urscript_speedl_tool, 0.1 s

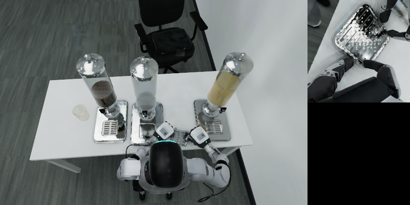R 212 1128 372, -40 88 26, -45 -44 78, 19, tips 11 114 167, 7 154 174, -1 112 104, -22 117 102, -41 127 102. L 116 1128 398, 49 86 14, 65 -46 61, 19, tips 13 115 161, 20 156 174, 17 112 102, 38 117 97, 57 126 94. Camera 1145, 0 87 48, 100 0 0

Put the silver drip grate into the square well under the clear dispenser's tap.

speedl(in_tool([0.001, 0.010, 0.008, 0.00, 0.00, 0.00]), a=5) # right
rq_move(212) # right
set_thumb([0.000, 0.000, 0.000]) # right
set_index([0.000, 0.000, 0.000]) # right
set_middle([0.000, 0.000, 0.000]) # right
set_ring([0.000, 0.000, 0.000]) # right
set_little([0.000, 0.000, 0.000]) # right
speedl(in_tool([-0.002, 0.013, 0.005, 0.00, 0.00, 0.00]), a=5) # left
rq_move(212) # left
set_thumb([0.000, 0.000, 0.000]) # left
set_index([0.000, 0.000, 0.000]) # left
set_middle([0.000, 0.000, 0.000]) # left
set_ring([0.000, 0.000, 0.000]) # left
set_little([0.000, 0.000, 0.000]) # left
